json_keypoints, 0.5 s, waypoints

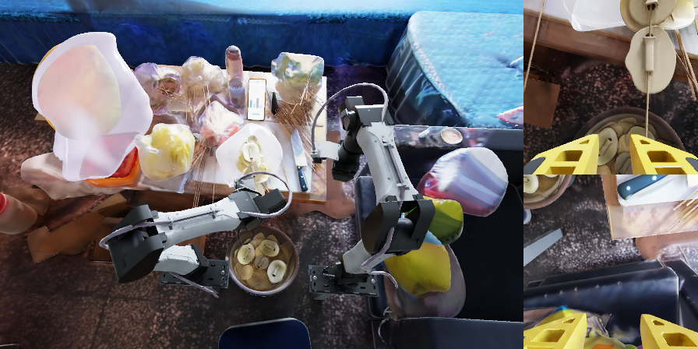R 280 -195 645, 1 2 -100, 98 -17 1, 34. L 192 79 538, 51 14 -85, 23 -97 -1, 19. Camera -138 17 1363, 48 2 -88, 5 -100 0
{"right": {"points": [278.7, -197.4, 765.1, 254.1, -190.4, 644.9, 306.8, -199.8, 645.5]}, "left": {"points": [130.5, 62.9, 639.9, 196.8, 60.0, 538.0, 187.5, 98.3, 538.6]}}

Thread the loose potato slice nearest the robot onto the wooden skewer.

{"right": {"points": [278.9, -197.2, 765.3, 254.3, -190.2, 645.1, 307.0, -199.5, 645.7]}, "left": {"points": [161.5, 162.8, 710.8, 226.7, 157.2, 608.2, 218.4, 196.8, 608.8]}}
